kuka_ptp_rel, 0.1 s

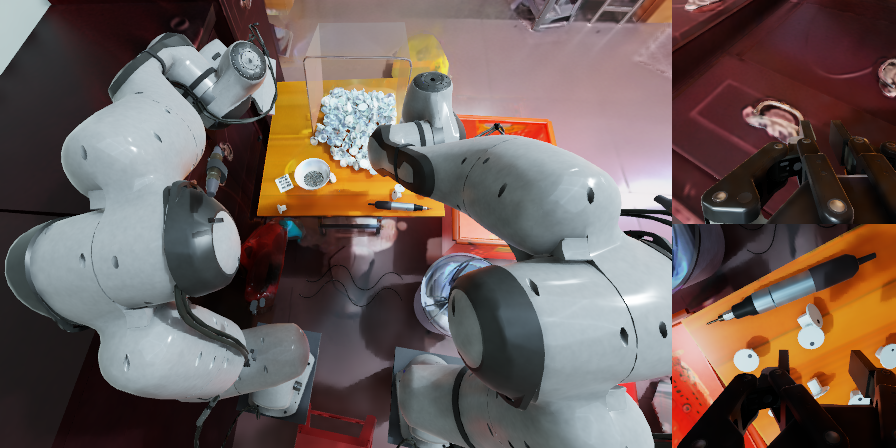R joints 0 8 15 -124 -2 132 35, 537 -72 95, 1 1 -100, 34 94 1, 57. L joints 21 7 -5 -116 59 148 -132, 652 464 236, 41 59 -70, -85 -4 -52, 23. Camera 67 0 845, 36 12 -92, 16 -98 -7

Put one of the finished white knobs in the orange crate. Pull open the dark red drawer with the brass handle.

R: GRIP(57.9)
L: PTP_REL {A1 0.04, A2 -0.03, A3 -0.05, A4 0.01, A5 -0.35, A6 -0.06, A7 0.52}
L: GRIP(21.9)
